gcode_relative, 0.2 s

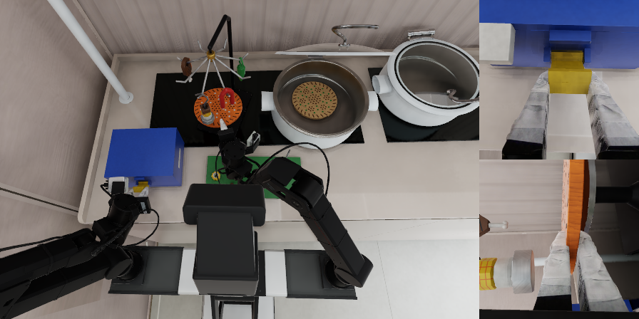R 428 47 118, 96 26 -11, -10 -4 -99, 9. L 199 289 100, 77 4 -64, 6 -100 1, 30. Camera 9 -31 844, 37 2 -93, 3 -100 -1

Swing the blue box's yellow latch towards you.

T1 G91 G1 X4.2 Y1.6 Z-1.6 A0.0 B0.0 C0.0 S0.0
T2 G91 G1 X0.0 Y0.0 Z0.0 A0.0 B0.0 C0.0 S24.3
